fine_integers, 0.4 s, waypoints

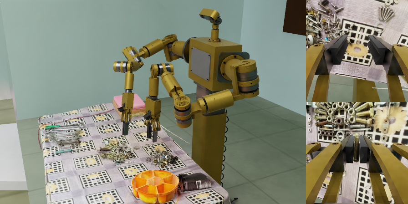R 510 43 69, 20 34 -92, 12 -94 -32, 8. L 396 175 78, 3 0 -100, 25 -97 1, 39. Camera 932 1680 867, -32 -88 -34, -94 34 0
51023,4345,6910,-27785,-1221,-3171,798,39649,17536,7778,31116,3996,543,3882

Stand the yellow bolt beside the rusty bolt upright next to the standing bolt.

43116,1134,7264,-27815,6843,2289,0,39655,17537,7782,31112,4026,543,3845
